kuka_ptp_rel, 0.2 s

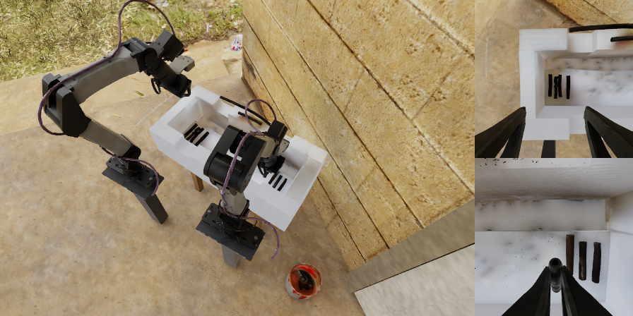R joints 0 85 33 -20 2 5, 272 -215 470, 31 -3 -95, -9 -100 1, 10. L joints -12 71 68 -61 -3 -6, 280 158 669, 42 -4 -91, -10 -100 0, 60. Camera -252 -374 1401, 45 26 -85, 50 -87 0

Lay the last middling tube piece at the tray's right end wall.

R: PTP_REL {A1 -0.29, A2 2.80, A3 -1.66, A4 4.82, A5 -0.09, A6 -0.28}
R: GRIP(7.4)
L: GRIP(60.1)
